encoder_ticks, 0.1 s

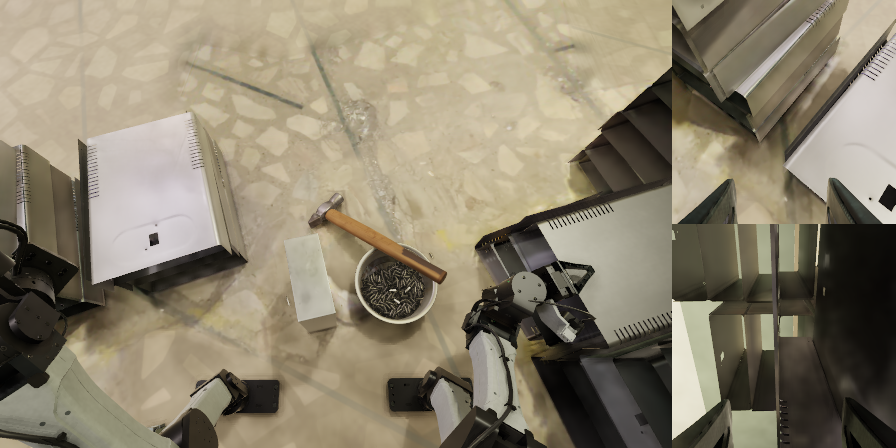R joints -30 65 23 41 44 90, 226 -494 233, 28 -96 -2, -2 2 -100, 55. L joints 37 75 116 -82 -18 -14, 191 436 426, 39 67 -63, 86 -51 -1, 45. Camera 67 -17 881, 40 1 -92, -1 -100 -1
1709,2792,2310,2514,2548,3074,55,2466,2902,3365,1119,1845,1883,45

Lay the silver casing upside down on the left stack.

1709,2793,2310,2516,2548,3074,12,2466,2902,3365,1119,1845,1883,45
